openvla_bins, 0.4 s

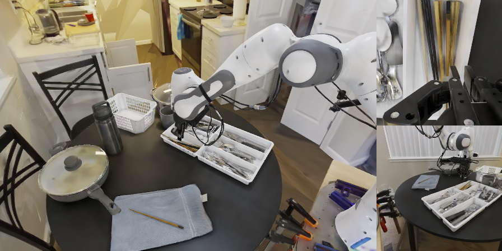R -36 55 1031, -4 76 65, -50 55 -67, 14. Camera 785, -1 -77 -63

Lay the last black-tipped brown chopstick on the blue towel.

129 127 138 128 128 128 42
